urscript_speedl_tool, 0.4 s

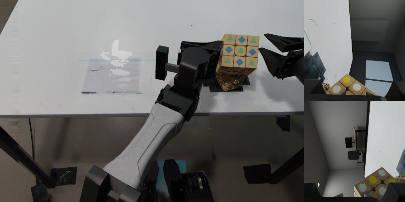R 283 439 497, -26 6 96, -3 100 -7, 41. L 177 484 525, 31 12 94, 2 -99 12, 39. Camera 629, -1 81 59, 100 1 0

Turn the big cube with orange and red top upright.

speedl(in_tool([-0.002, -0.012, 0.002, 0.02, 0.00, 0.00]), a=5) # right
rq_move(112) # right
speedl(in_tool([-0.004, 0.000, 0.007, 0.01, 0.02, 0.00]), a=5) # left
rq_move(118) # left
